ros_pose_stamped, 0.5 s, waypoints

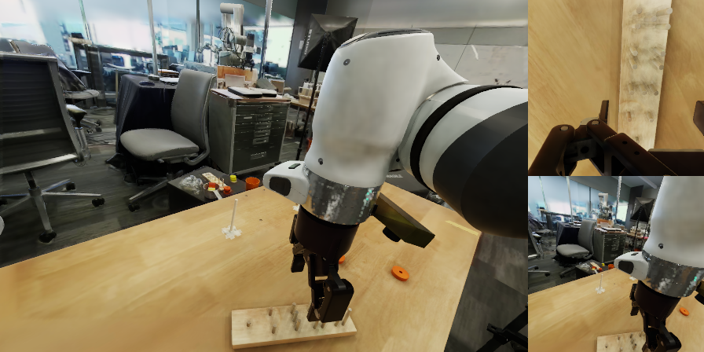R 491 341 92, -1 -1 -100, -88 47 0, 79. Camera 380 560 399, 67 -60 -45, -61 -78 12
pose: {position: {x: 0.4914, y: 0.3407, z: 0.0916}, orientation: {x: 0.513, y: -0.858, z: 0.004, w: 0.005}}
gripper: {position: 0.0786}

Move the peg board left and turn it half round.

pose: {position: {x: 0.4917, y: 0.3379, z: 0.0156}, orientation: {x: 0.511, y: -0.860, z: 0.005, w: -0.003}}
gripper: {position: 0.0778}
